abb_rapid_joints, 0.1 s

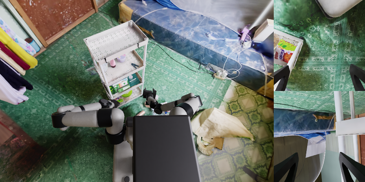R joints -49 34 -106 -95 -111 43 -64, 444 -65 354, 91 -3 -41, 7 99 9, 62. L joints -57 82 -94 -129 -33 14 -51, 245 241 358, 1 3 -100, -83 55 1, 89. Camera -161 43 1494, 46 0 -89, 0 -100 0
T_ROB_R: MoveAbsJ [-49.1,33.6,-105.8,-95.2,-110.7,43.3,-64.2], vmax, fine, tool0;
T_ROB_R: g_MoveTo 62.3;
T_ROB_L: MoveAbsJ [-57.5,81.5,-94.4,-128.5,-32.8,14.1,-50.6], vmax, fine, tool0;
T_ROB_L: g_MoveTo 89.3;

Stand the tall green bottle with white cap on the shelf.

T_ROB_R: MoveAbsJ [-44.6,31.6,-105.0,-90.9,-111.3,45.0,-66.7], vmax, fine, tool0;
T_ROB_R: g_MoveTo 63.6;
